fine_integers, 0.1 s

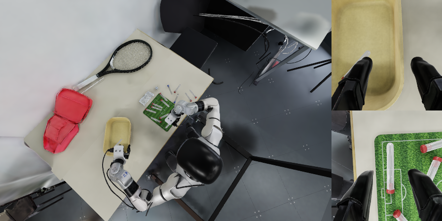R 210 -97 61, 2 51 -86, 100 -6 -1, 41. L 340 201 105, 46 -52 -72, -80 -59 -9, 42. Camera 162 23 880, 15 -19 -97, -79 -61 0
21011,-9699,6117,-19721,-18591,-5328,4082,34005,20054,10546,23837,-12568,10186,4233

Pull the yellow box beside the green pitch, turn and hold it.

21188,-9910,5839,-19950,-18626,-5275,3958,34589,19127,9885,23945,-12856,9462,3980
